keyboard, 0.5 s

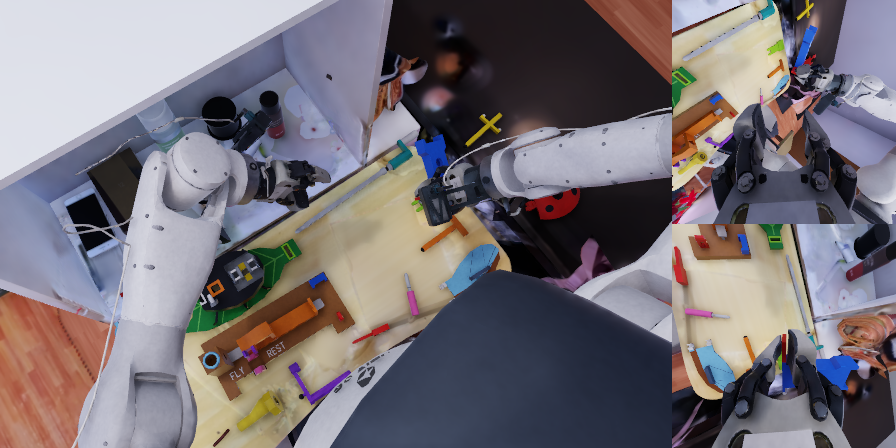R 165 990 362, -68 73 3, -30 -32 90, 6. L -33 855 335, 68 70 22, 66 -71 23, 50. Camera 1150, 0 95 30, 100 0 0

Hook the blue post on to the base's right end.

R> a36 r21 s34 i6 q19 j5 x6 L> a2 r1 x1
